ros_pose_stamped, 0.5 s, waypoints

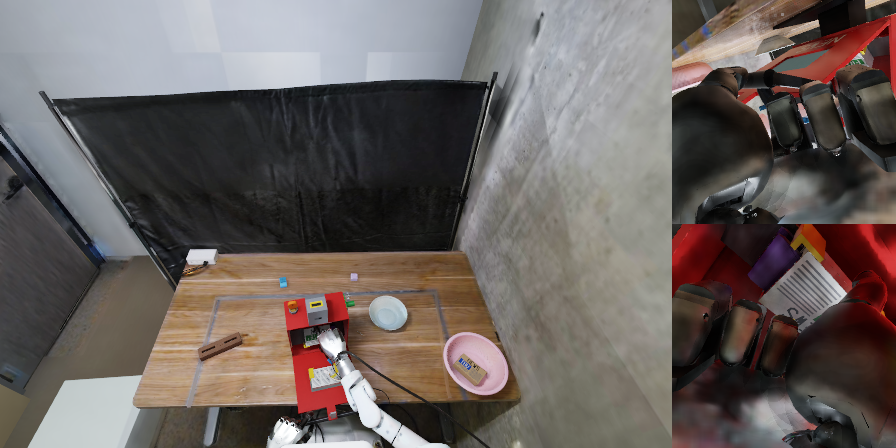R 509 8 125, 62 31 -72, -72 -14 -68, 85, tips -8 -110 247, -8 -211 247, 13 -140 144, 30 -147 140, 45 -146 122. L 223 47 73, 53 -66 -53, 72 3 69, 13, tips -36 147 235, -37 168 234, -17 145 148, 0 151 137, 18 158 128. Camera -85 -9 1340, 71 -4 -71, -5 -100 1
right_pose: {position: {x: 0.5090, y: 0.0077, z: 0.1246}, orientation: {x: -0.738, y: 0.561, z: -0.165, w: 0.336}}
right_gripper: {position: 0.0854}
right_thumb: {thumb_x: -0.0080, thumb_y: -0.1097, thumb_z: 0.2467}
right_index: {index_x: -0.0080, index_y: -0.2111, index_z: 0.2472}
right_middle: {middle_x: 0.0128, middle_y: -0.1397, middle_z: 0.1441}
right_ring: {ring_x: 0.0296, ring_y: -0.1470, ring_z: 0.1396}
right_little: {little_x: 0.0451, little_y: -0.1461, little_z: 0.1223}
left_pose: {position: {x: 0.2230, y: 0.0466, z: 0.0731}, orientation: {x: 0.696, y: 0.528, z: 0.013, w: 0.487}}
left_gripper: {position: 0.0126}
left_thumb: {thumb_x: -0.0361, thumb_y: 0.1470, thumb_z: 0.2347}
left_index: {index_x: -0.0368, index_y: 0.1680, index_z: 0.2342}
left_middle: {middle_x: -0.0167, middle_y: 0.1448, middle_z: 0.1484}
left_ring: {ring_x: -0.0002, ring_y: 0.1512, ring_z: 0.1374}
left_little: {little_x: 0.0182, little_y: 0.1580, little_z: 0.1279}

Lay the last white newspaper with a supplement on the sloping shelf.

right_pose: {position: {x: 0.4696, y: 0.0009, z: 0.1523}, orientation: {x: -0.738, y: 0.561, z: -0.166, w: 0.336}}
right_gripper: {position: 0.0879}
right_thumb: {thumb_x: -0.0079, thumb_y: -0.1100, thumb_z: 0.2467}
right_index: {index_x: -0.0078, index_y: -0.2108, index_z: 0.2473}
left_pose: {position: {x: 0.2257, y: 0.0484, z: 0.0730}, orientation: {x: 0.694, y: 0.530, z: 0.017, w: 0.487}}
left_gripper: {position: 0.0000}
left_thumb: {thumb_x: -0.0361, thumb_y: 0.1466, thumb_z: 0.2349}
left_index: {index_x: -0.0369, index_y: 0.1683, index_z: 0.2344}
left_ring: {ring_x: -0.0001, ring_y: 0.1512, ring_z: 0.1375}
left_little: {little_x: 0.0181, little_y: 0.1581, little_z: 0.1278}
